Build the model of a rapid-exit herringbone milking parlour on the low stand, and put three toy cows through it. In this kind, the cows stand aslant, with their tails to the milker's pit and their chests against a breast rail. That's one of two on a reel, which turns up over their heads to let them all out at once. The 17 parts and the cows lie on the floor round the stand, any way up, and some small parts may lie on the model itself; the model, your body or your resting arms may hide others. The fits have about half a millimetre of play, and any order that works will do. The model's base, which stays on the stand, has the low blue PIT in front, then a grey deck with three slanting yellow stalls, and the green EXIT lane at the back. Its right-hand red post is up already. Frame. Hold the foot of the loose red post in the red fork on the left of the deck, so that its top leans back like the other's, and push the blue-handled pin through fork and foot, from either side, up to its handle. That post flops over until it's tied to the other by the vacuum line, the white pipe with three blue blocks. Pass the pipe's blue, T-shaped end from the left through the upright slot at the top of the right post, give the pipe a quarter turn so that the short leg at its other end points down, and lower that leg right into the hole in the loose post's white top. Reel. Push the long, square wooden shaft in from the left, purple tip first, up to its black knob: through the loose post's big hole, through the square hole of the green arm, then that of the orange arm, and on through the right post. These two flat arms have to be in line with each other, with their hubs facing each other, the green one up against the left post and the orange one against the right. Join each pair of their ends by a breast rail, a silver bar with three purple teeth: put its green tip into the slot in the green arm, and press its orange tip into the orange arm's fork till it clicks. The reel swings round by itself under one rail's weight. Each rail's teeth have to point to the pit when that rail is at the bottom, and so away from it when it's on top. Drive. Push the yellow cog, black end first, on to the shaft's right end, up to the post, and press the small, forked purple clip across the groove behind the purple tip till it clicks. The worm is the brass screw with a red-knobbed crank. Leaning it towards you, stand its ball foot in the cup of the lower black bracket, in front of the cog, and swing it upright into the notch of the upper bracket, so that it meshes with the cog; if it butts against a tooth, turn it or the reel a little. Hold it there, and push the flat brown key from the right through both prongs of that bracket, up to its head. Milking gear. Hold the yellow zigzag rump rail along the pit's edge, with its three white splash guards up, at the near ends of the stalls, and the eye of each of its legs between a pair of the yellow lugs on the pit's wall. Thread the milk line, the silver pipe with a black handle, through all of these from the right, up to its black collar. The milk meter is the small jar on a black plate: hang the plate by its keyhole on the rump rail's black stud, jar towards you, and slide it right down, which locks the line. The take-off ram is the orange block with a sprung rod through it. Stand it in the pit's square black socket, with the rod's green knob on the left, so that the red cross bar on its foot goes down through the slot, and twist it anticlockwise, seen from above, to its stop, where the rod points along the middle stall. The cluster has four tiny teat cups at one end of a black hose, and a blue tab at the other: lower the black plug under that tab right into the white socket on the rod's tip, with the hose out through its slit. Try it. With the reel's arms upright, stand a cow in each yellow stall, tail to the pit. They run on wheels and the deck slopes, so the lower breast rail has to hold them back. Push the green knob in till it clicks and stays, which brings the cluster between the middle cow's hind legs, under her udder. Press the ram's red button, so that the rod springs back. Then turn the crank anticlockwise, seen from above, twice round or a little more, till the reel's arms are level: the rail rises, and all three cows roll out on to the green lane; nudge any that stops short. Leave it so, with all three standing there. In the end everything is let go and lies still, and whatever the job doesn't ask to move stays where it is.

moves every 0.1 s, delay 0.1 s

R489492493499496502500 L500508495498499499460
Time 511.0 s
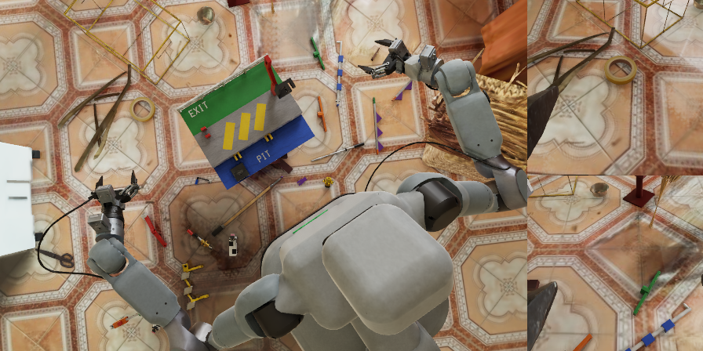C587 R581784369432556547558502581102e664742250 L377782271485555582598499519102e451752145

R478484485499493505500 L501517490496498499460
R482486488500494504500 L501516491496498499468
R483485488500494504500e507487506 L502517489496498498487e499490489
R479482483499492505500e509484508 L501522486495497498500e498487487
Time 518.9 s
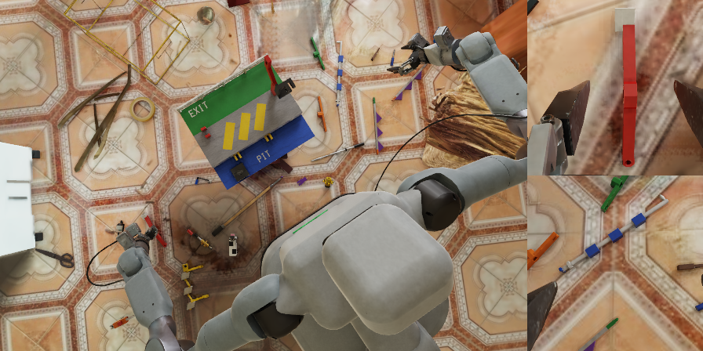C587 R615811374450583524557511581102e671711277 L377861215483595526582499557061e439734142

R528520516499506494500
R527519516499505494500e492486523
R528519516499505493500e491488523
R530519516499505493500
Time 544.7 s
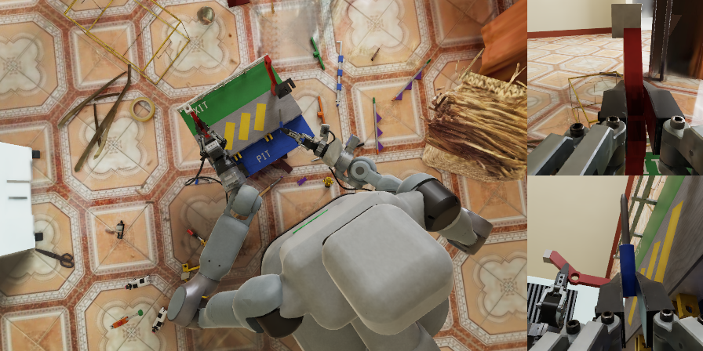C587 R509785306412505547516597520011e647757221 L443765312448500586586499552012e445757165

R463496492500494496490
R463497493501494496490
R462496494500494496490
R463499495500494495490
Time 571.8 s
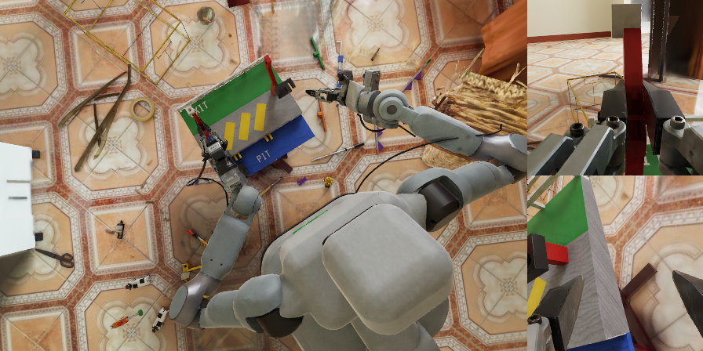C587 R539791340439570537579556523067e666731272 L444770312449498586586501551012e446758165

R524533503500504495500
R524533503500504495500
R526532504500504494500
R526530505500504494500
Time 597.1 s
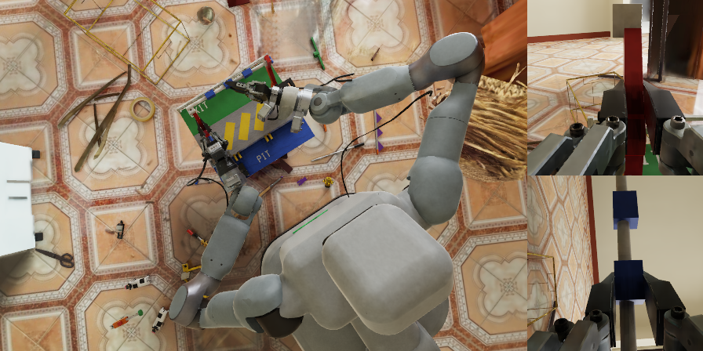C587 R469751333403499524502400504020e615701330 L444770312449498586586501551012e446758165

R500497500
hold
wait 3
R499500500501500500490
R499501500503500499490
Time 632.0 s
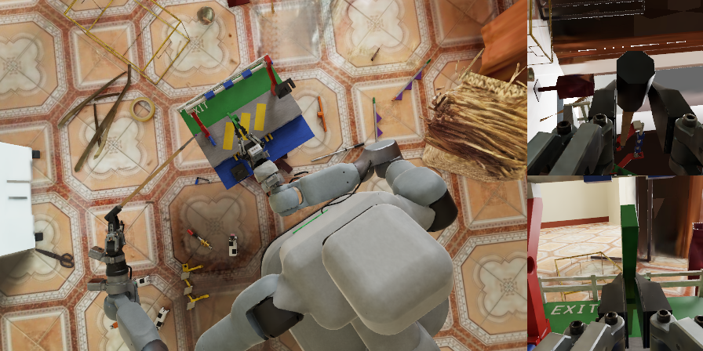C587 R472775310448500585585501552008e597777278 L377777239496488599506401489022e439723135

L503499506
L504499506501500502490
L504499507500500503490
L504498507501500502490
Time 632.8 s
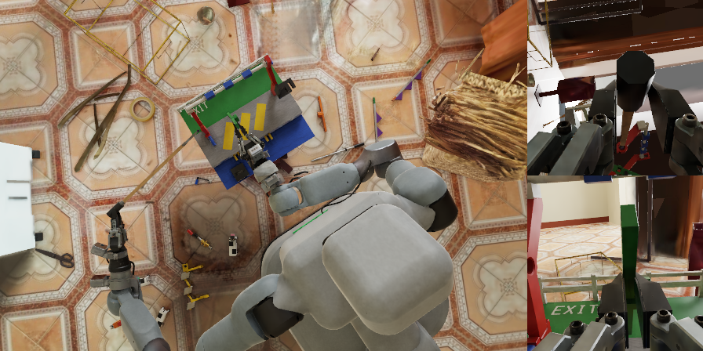C587 R472775310448500585585501552008e597777278 L379776242496487599511401487022e439724135

hold
L502499503
L504499505
L506500506
L507500506
L506500506500500501490
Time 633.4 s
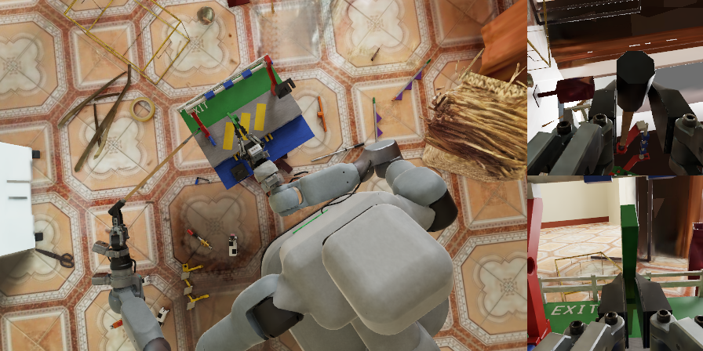C587 R472775310448500585585501552008e597777278 L381776243495486599511401487022e439723135

L506500505
L509500507
L510500509
L510499509
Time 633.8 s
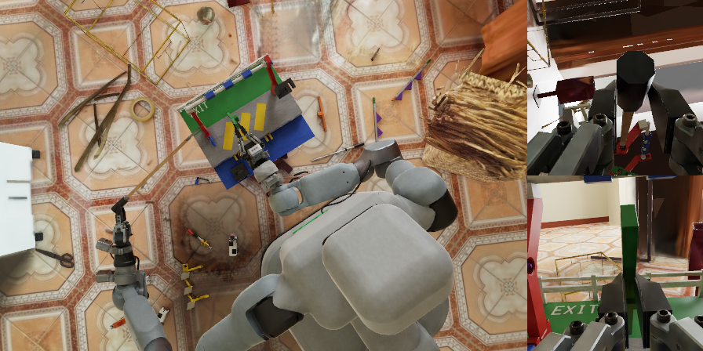C587 R472775310448500585585501552008e597777278 L383776246495486599512402487022e439723135

L506499505
L505500504
L505500505
L506500506
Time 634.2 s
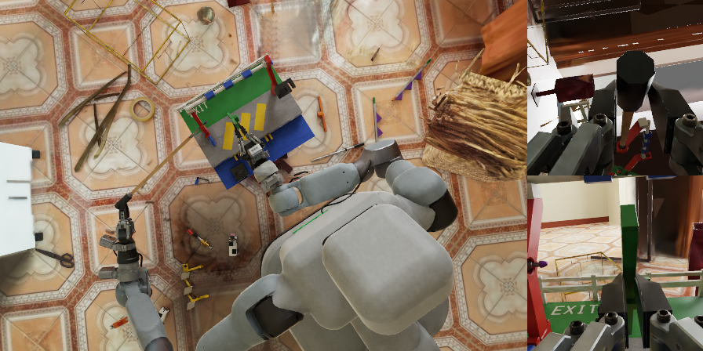C587 R472775310448500585585501552008e597777278 L386776248495486599512402487022e439722134

L506500506
L506500505e497494501
L504500503e497494501
L503500502
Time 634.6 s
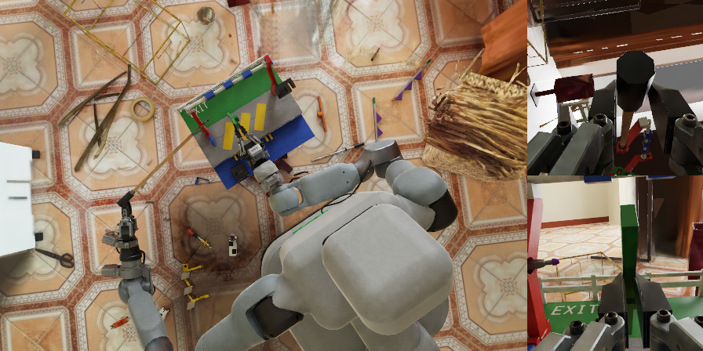C587 R472775310448500585585501552008e597777278 L388776250495486599512402487022e439722134

hold
hold
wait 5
L495500512503504503490
L490500524507509506490
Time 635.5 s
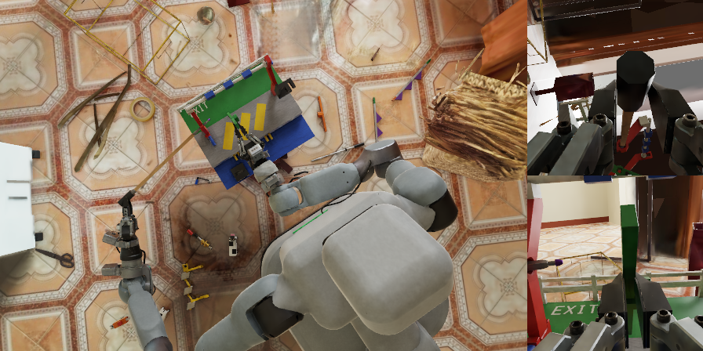C587 R472775310448500585585501552008e597777278 L389776252498486599512402486022e438723136

L483499527506508504490
L482498524502506501490
L486497519501505501490
L491499512
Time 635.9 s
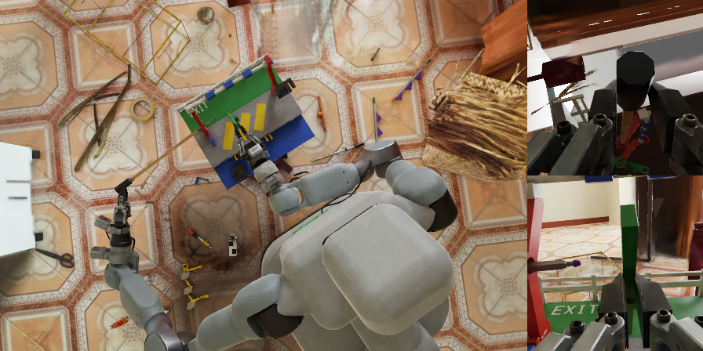C587 R472775310448500585585501552008e597777278 L385776262511480597514403479022e438737147

L498500507e494496506
L506501506e495492500
L510501506
L510501506
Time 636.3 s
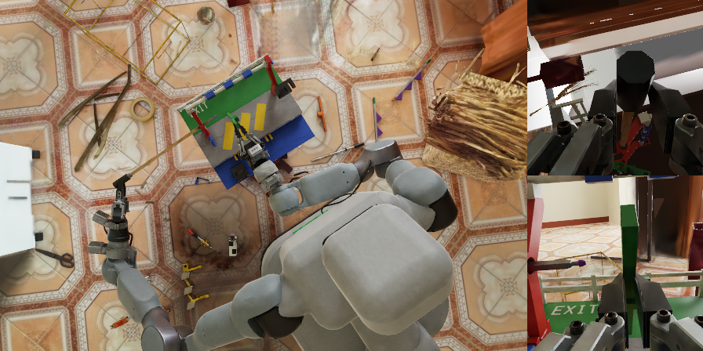C587 R472775310448500585585501552008e597777278 L385776265512480597515404478022e436738150

L507501504
L506500503
L506500503
L506500504e496493499
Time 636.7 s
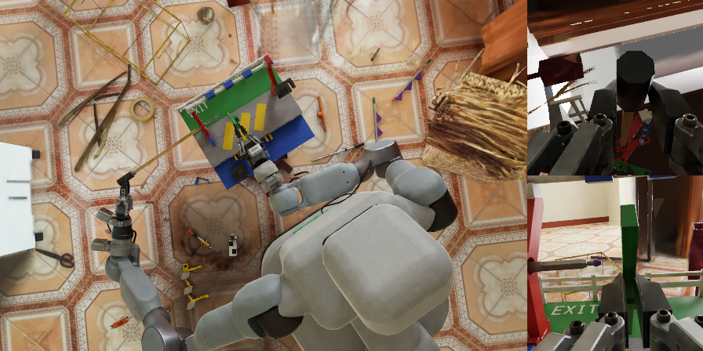C587 R472775310448500585585501552008e597777278 L388776267512480597514403478022e436737150

L504500503e495493501
L503500501
hold
hold
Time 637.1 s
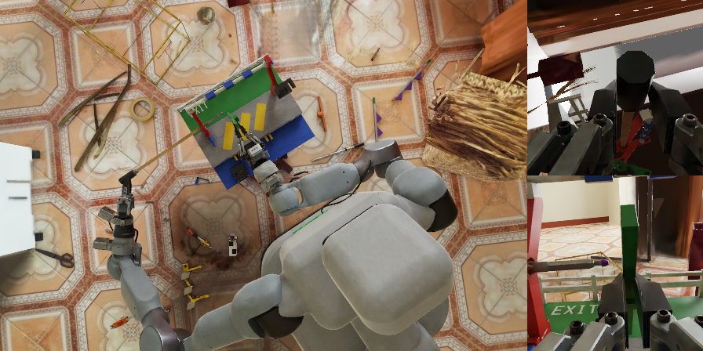C587 R472775310448500585585501552008e597777278 L389776268512480597514403478022e435735149

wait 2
R495496508496499498493
R491493515493499496493
R494488514496500498493e500504490
R495491510496499499493e502505485
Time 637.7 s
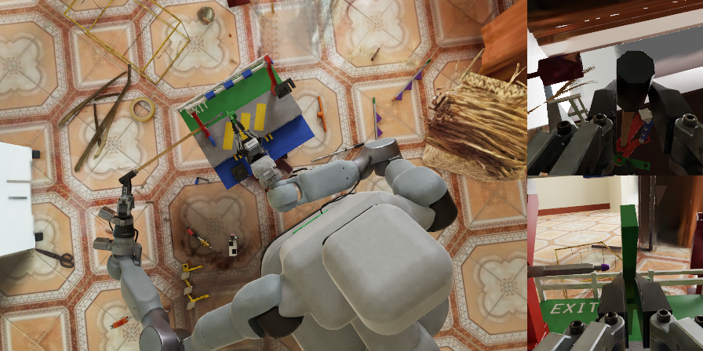C587 R470773313447506584585501553008e596777279 L389776268512480597514403478022e435735149

R497499509494499497493
R497495511496500498493
R496494508497500499493
R497495506
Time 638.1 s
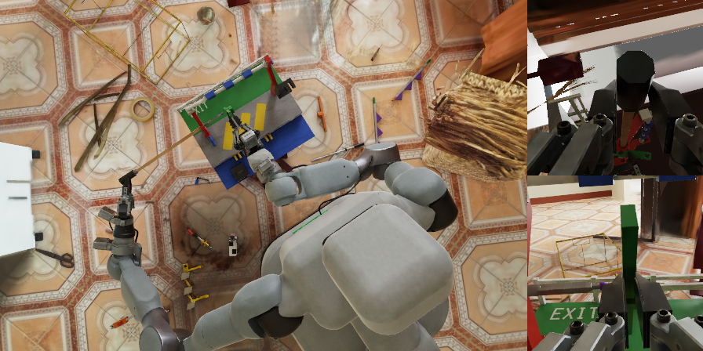C587 R468772317446514583584502554008e595778276 L389776267512480597514403478022e435735149

R498496504499500500493e500502494
R497499500e498503492
R496502497
R495502496
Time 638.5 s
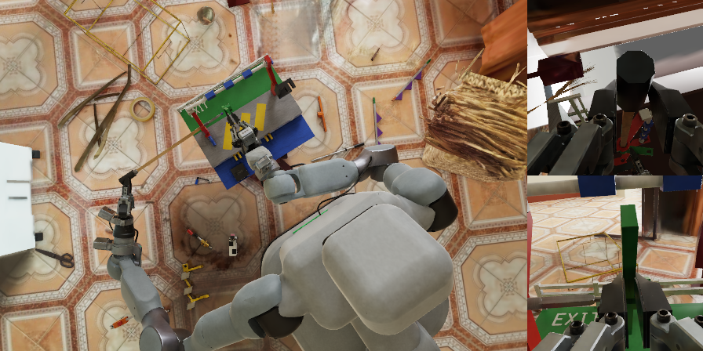C587 R466770318446515583584502554008e594779274 L389776267512480597514403478022e435735149

R497502498
R499502499
hold
hold
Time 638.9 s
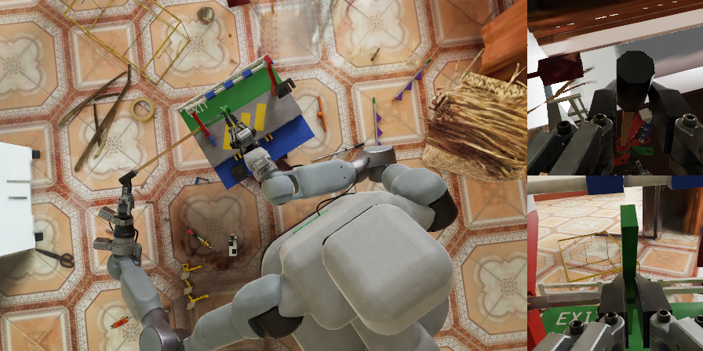C587 R465770317446515583584502554008e592779274 L389776267512480597514403478022e435735149

hold
R501501499
R502500499
R499500497
R495500495
R495501495
R496501497
R496501497
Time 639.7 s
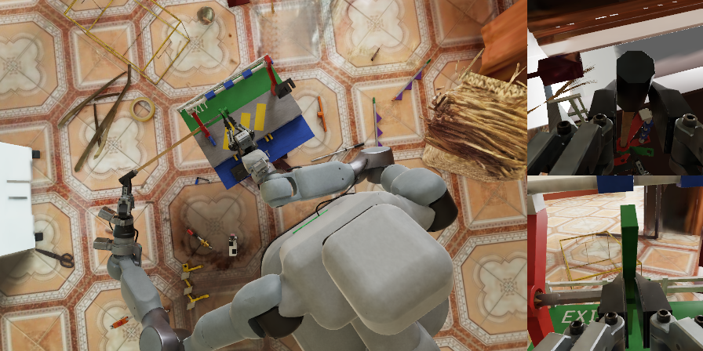C587 R464770316446515583584502554008e591779273 L389776267512480597514403478022e435735149

R495500497
R495500497
R495500496
R495501496
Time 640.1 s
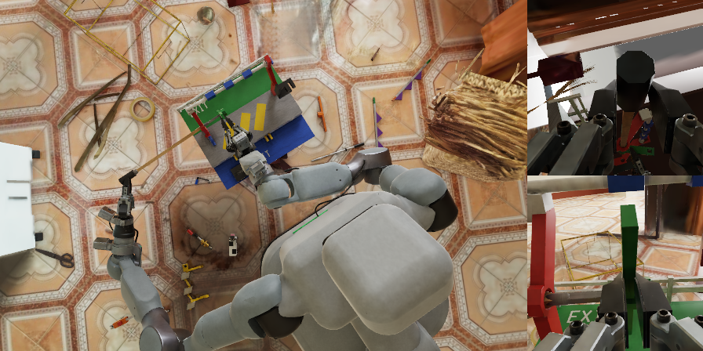C587 R462770314446515583584502554008e589780272 L389776267512480597514403478022e435735149

R497501498
hold
hold
hold
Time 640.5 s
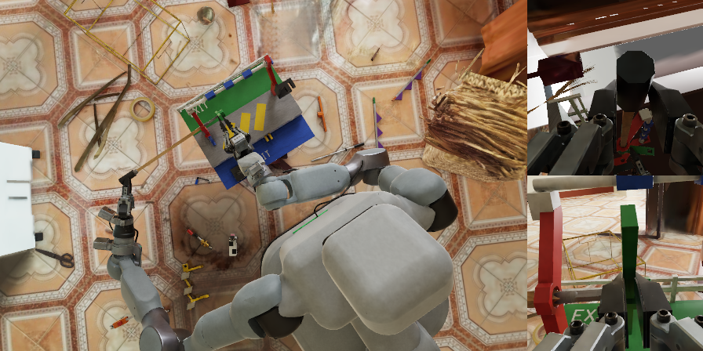C587 R461770314446515583584502554008e588780271 L389776267512480597514403478022e435735149

R497500498500500500506
R494500496
R494500496
R495501496
R494501496
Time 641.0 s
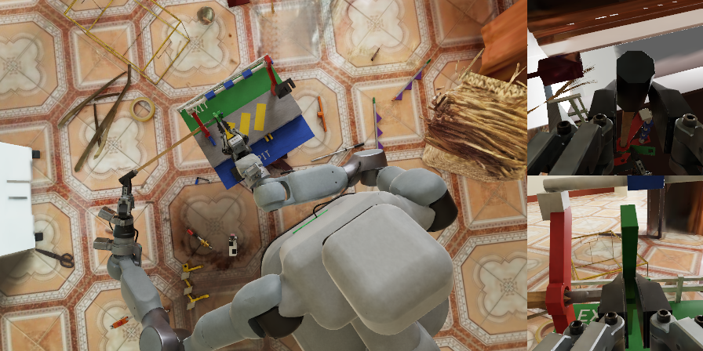C587 R459770312446515583584502554008e586780271 L389776267512480597514403478022e435735149

R494500496
R496500498
hold
hold
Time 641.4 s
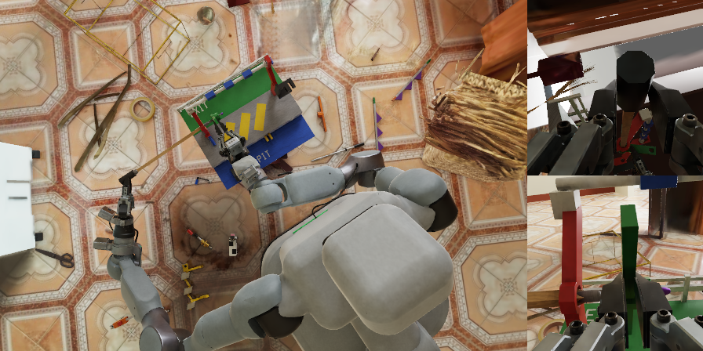C587 R457770311446515583584502554008e584780270 L389776267512480597514403478022e435735149

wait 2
L506500504
L511500508
L514500510
L512500508
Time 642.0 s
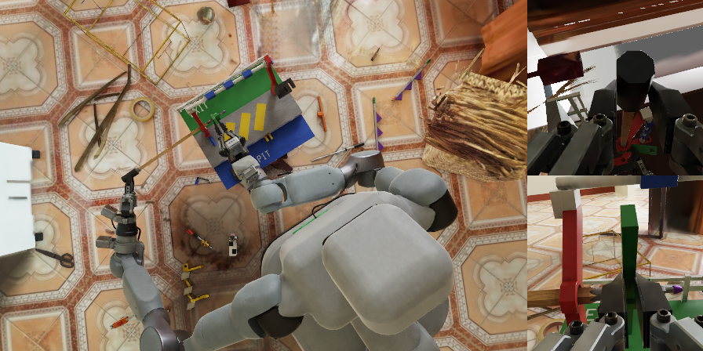C587 R457771311446515583584502554008e584780270 L392776269512480597515403478022e435735149

L509500506
L505500503
L503500503
L503500503e496494501
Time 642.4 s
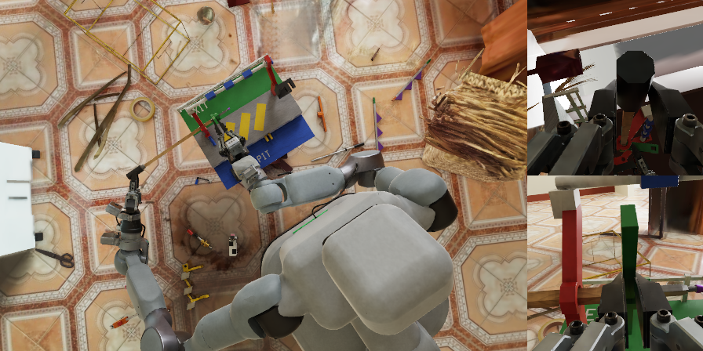C587 R457771311446515583584502554008e584780270 L395776271512480597514403478022e436735148

L505500504e496494501
L506499504
L506500504
L505500503
